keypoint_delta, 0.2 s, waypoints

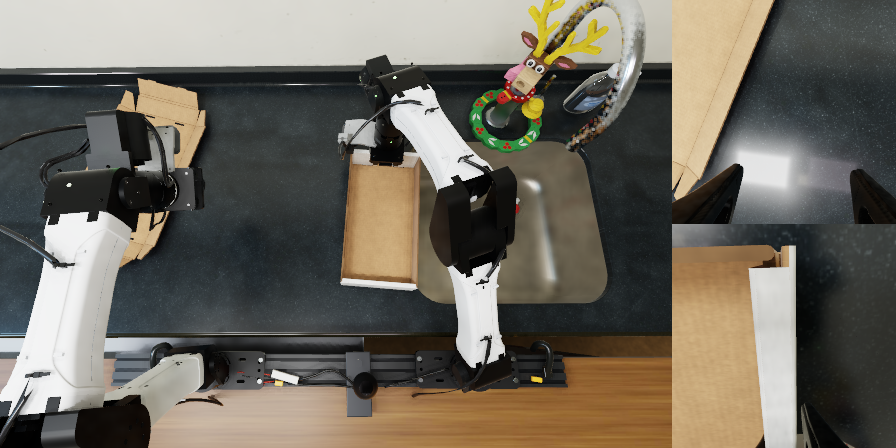R 99 736 356, 1 100 1, 8 -1 100, 8. L -277 595 231, -4 92 40, 100 3 2, 60. Camera 780, -1 96 26, 100 1 0

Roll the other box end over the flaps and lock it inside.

R492504502499500507496501491 L501495501513495504503500507
